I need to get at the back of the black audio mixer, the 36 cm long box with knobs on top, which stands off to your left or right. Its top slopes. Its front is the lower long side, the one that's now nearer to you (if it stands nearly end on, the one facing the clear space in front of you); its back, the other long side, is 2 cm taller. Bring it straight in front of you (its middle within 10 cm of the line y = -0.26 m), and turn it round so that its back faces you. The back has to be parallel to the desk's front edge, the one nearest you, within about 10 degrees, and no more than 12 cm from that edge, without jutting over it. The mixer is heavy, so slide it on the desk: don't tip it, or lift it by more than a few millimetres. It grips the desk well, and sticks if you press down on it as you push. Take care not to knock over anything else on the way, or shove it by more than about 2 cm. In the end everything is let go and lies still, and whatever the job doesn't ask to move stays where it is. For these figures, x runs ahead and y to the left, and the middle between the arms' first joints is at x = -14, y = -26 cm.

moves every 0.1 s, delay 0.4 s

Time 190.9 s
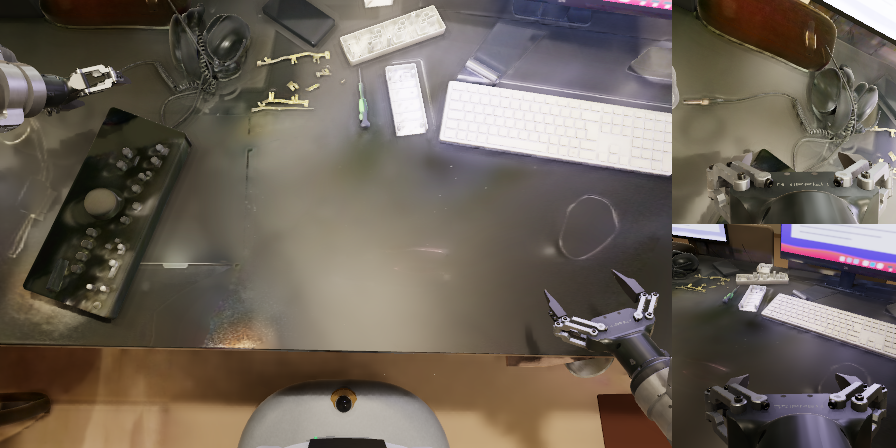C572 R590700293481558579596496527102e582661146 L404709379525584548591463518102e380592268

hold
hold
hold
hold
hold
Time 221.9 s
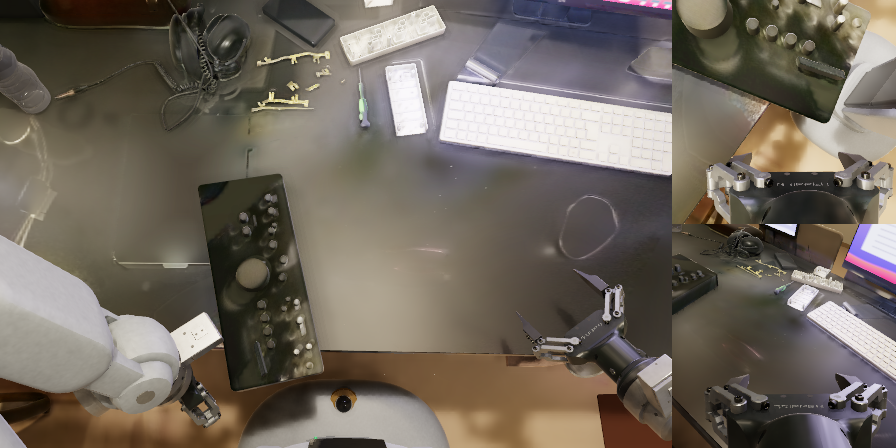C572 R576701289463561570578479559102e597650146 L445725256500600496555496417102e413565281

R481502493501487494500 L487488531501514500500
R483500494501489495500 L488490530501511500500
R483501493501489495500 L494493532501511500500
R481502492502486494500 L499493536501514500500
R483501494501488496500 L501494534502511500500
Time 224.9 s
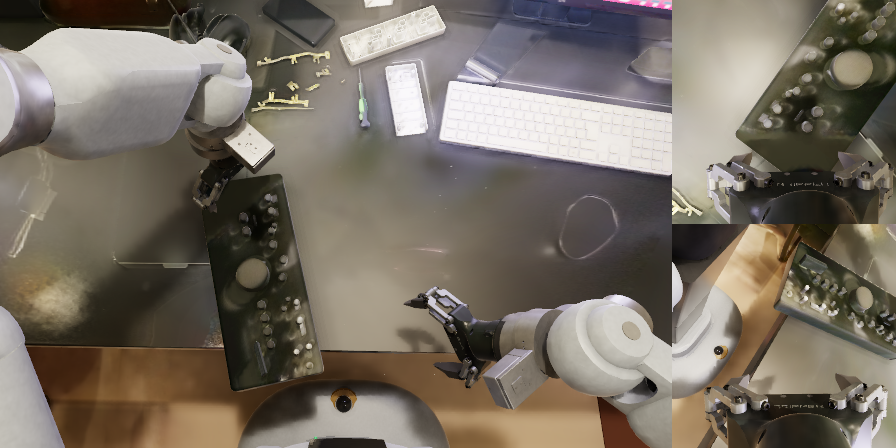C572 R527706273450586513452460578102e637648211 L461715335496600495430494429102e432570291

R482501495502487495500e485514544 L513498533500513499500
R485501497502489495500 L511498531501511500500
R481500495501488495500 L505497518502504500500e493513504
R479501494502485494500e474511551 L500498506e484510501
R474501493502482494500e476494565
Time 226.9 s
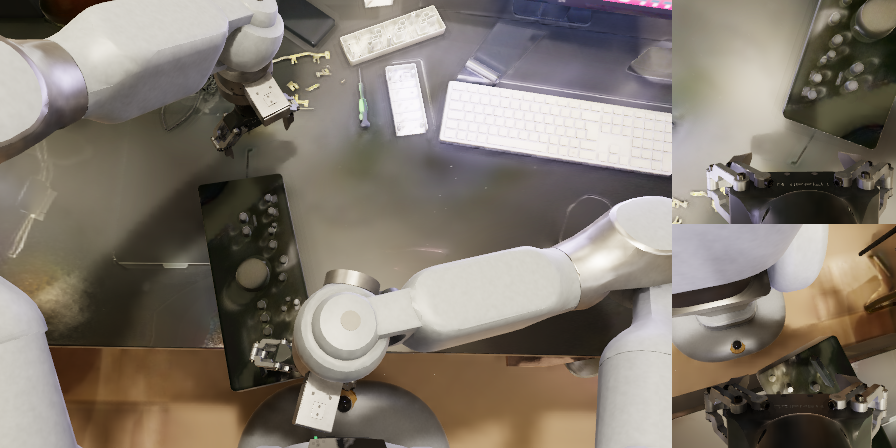C572 R482709259476597493406479526102e585649288 L468714352496600496414495449102e428584297

R484502498 Le492508500
R484502496
R486502496
R489502496e485487506
R491501496e487485507
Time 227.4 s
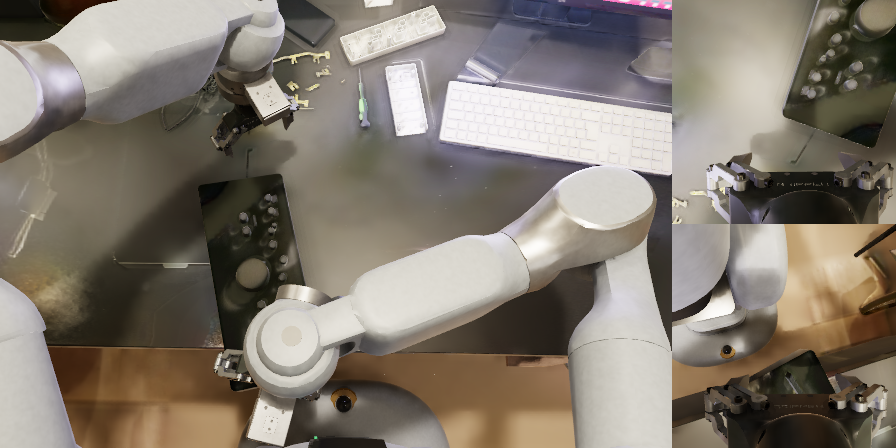C572 R469710255476597493406479525102e571643295 L468714352496600496414494449102e427585297

R494501501
R494501500
R494501499 Le494506500
R494501498 Le494507500
R495501498e492492503
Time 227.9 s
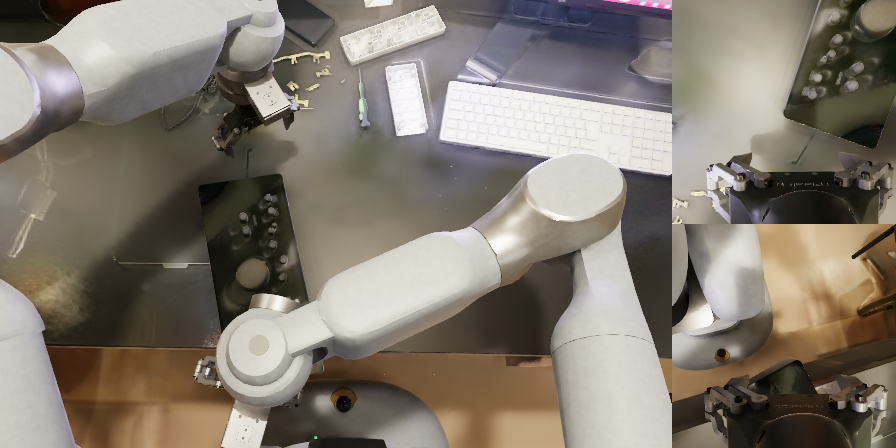C572 R465711254476597492406479525102e565641297 L468714352496600496414494449102e426586297

R497501498e494491503
hold
hold
hold
hold
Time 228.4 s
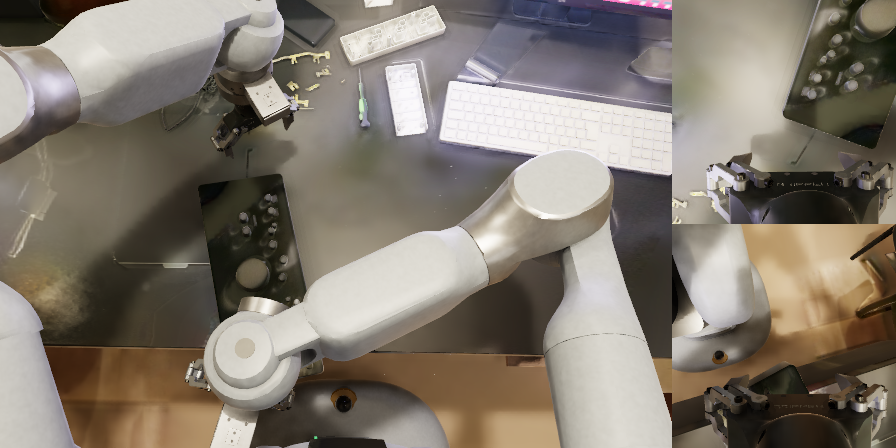C572 R462711253476597492406479525102e562640297 L468714352496600496414494449102e425587297

hold
hold
hold
R500510500
R500520500
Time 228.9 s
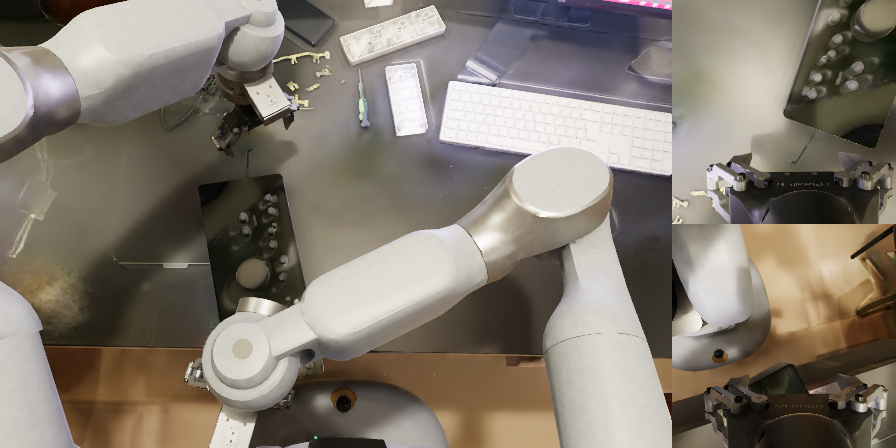C572 R462711253476597493406479525102e561639297 L468714352496600496414494449102e425587297

R501529499
R501533499
R502535499
R502535499e507530487
R502535499e508534484
R502536496
R506522500
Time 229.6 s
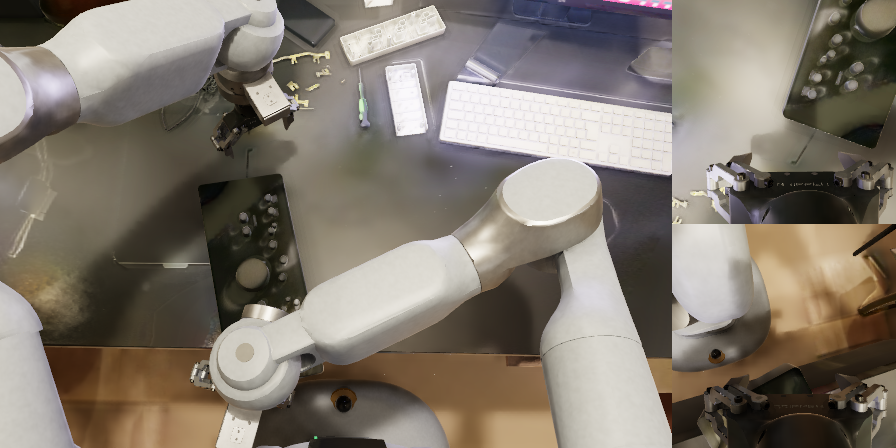C572 R461724253476597493406478525102e562645295 L468714352496600496414494449102e425587297

R511508504e516513492
R510500505e517512492
R508499500
R509499501
R512499502
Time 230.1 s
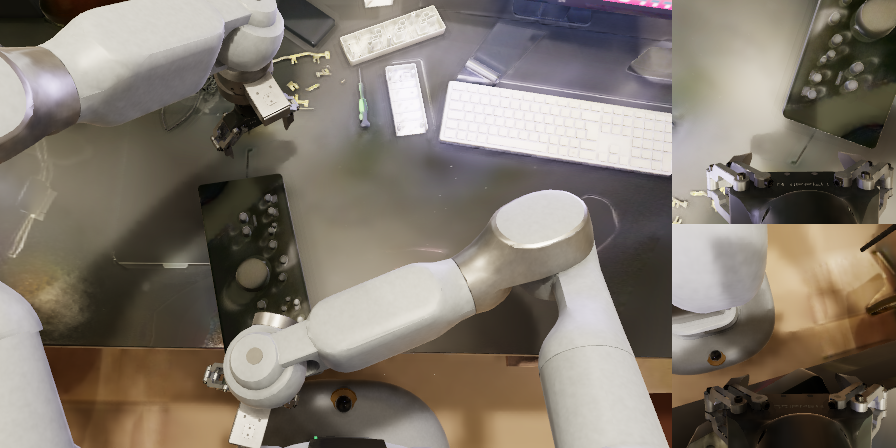C572 R464737254477597493405479525102e565655290 L468714352496600496414494449102e425587297

R518499503500498497500
R522499505500497495500e511497500
R526499507500496494500e512495501
R529499508500496493500
R534499511501495492500
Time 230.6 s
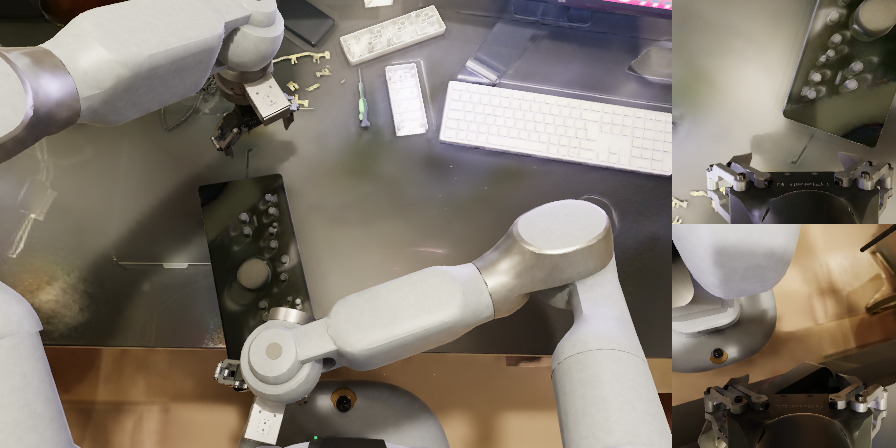C572 R467735254476597492405479524103e571656289 L468714352496600496414494449102e425587297

R536500513502495492500
R537501515502496492500
R537501515502496491500e510474510
R500500500500500500500
R500500500500500500500
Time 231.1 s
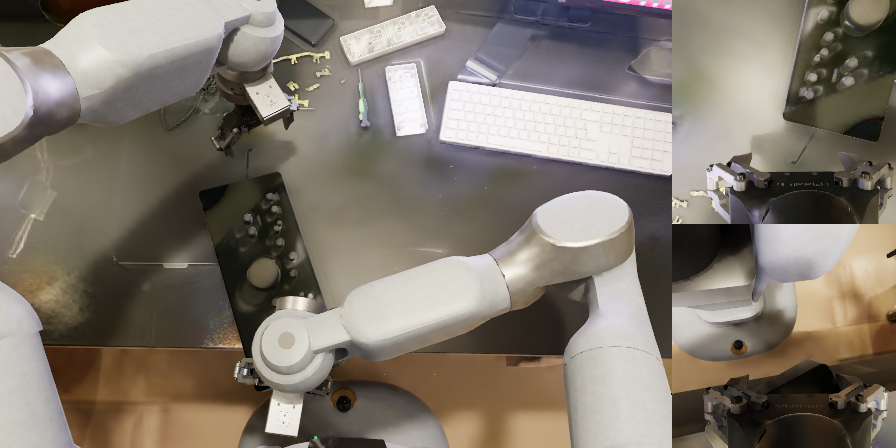C572 R478733256485598490402486514103e574652290 L468714352496600496414494449102e425587297

R494501493
hold
Re499504498
hold
hold
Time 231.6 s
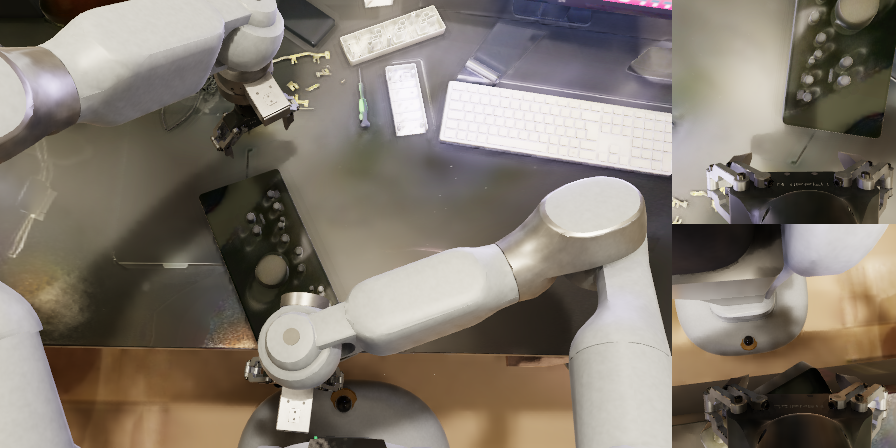C572 R481733256488599490401489511103e575648292 L468714352496600496414494449102e425587297

hold
hold
R497489498
R494479495
R494468496500499499500
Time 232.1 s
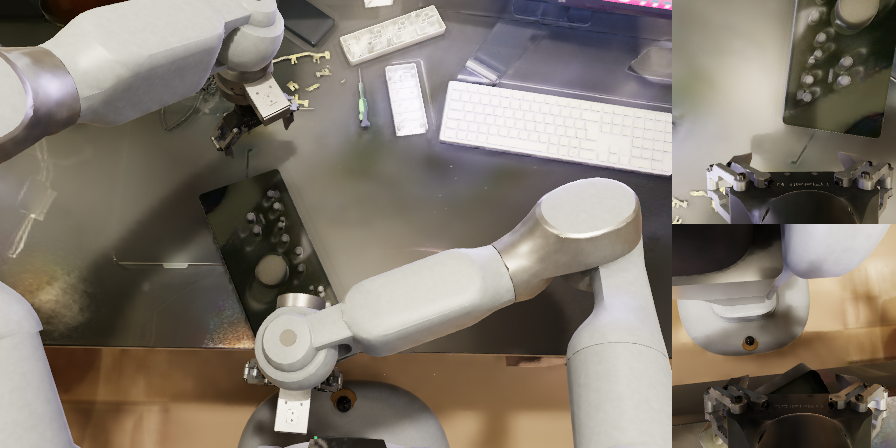C572 R481733256488599490401489510103e574648293 L468714352496600496414494449102e425587297

R497463498500498498500e484468515
R497462501501498498500e482459517
R497463503502497497500
R498491502502498498500
R497518501e493494502
R502535498e496502500
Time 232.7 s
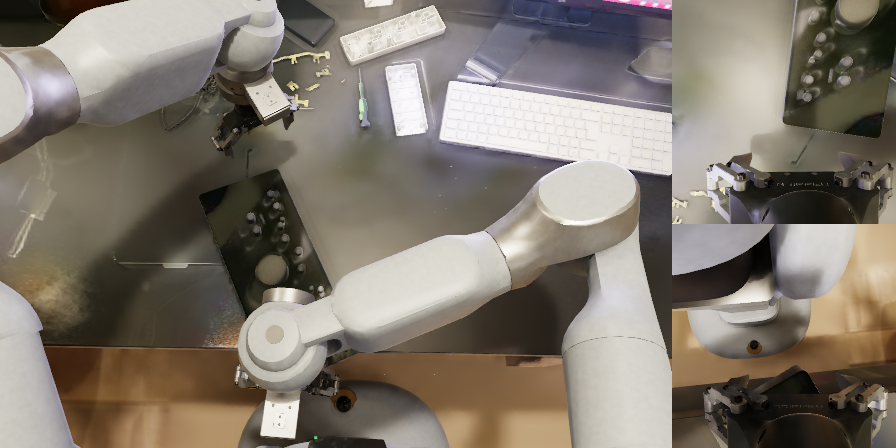C572 R480717254493599488401494510103e569641296 L468714352496600496414494449102e425587297

R503537500
R502528499
R502528498
R500533499
R502528498
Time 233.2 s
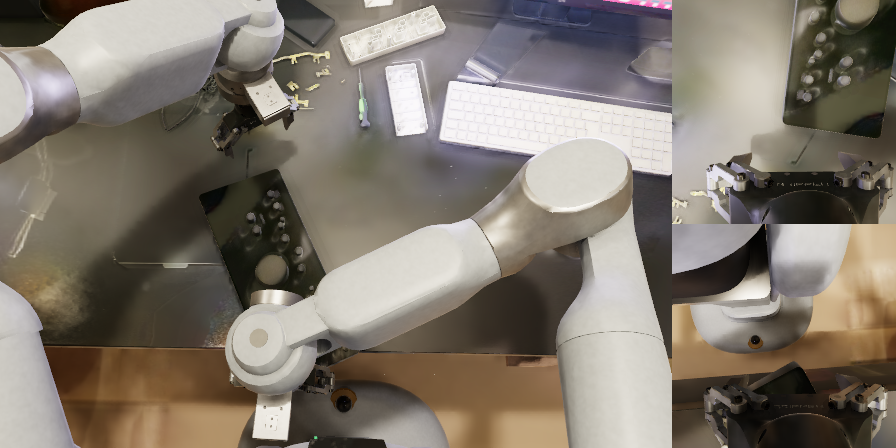C572 R479725255493599490401494508103e565636298 L468714352496600496414494449102e425587297

R506512501
R508502505e512505498
R510500506e514504498
R508499502
R508498503
